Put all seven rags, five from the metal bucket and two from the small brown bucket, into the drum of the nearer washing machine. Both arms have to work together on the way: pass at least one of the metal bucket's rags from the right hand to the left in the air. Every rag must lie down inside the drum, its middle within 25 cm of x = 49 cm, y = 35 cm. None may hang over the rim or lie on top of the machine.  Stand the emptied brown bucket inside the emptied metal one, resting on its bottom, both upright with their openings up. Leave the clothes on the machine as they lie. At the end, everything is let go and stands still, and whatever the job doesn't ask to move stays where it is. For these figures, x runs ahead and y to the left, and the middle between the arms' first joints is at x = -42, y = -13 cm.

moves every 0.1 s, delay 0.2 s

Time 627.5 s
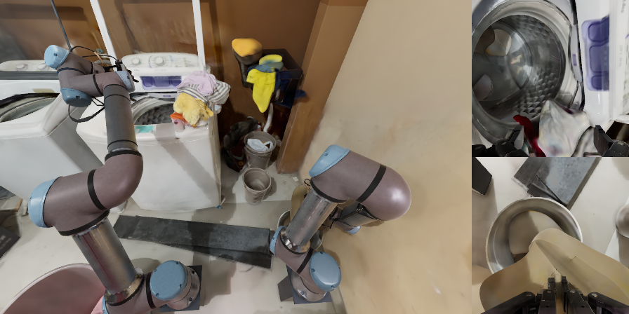C548 R608751379502599512447491585009 L379603454538569561510431572086

R461446506511447494490 L582481410485494483500
R461446506510447494490 L583483410485495484500
R460446506510447494490 L586487413484495484500
R460446506510447495490 L589491415482494485500
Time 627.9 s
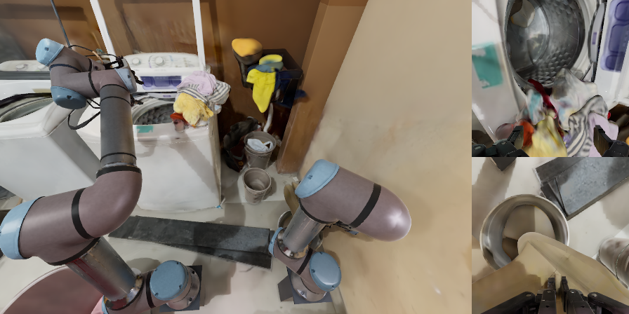C548 R599738381499598521416488553009 L398597433545571555496440580087

R461445506510447495490 L595498422480493485500
R461445507511447495490 L599503428478491485500
R460443506512447495490 L604512439475490486500
R459441507512447495490 L608519448473488487500
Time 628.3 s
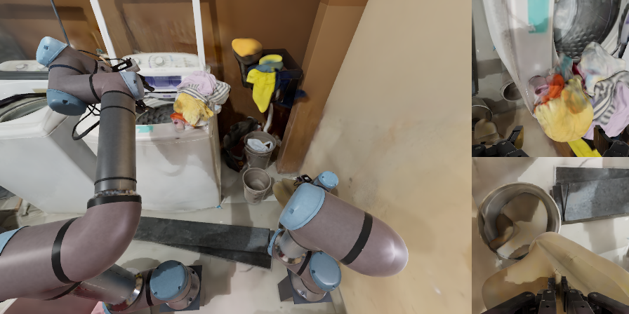C548 R589725382492596527401489511009 L420594412551572547485454588087

R454432507516450497490 L610528460471487489500
R449423508519452499490 L612534469470487490500
R446416508523460503490 L613540479469486491500
R445411508526467506490 L613544486468486492500
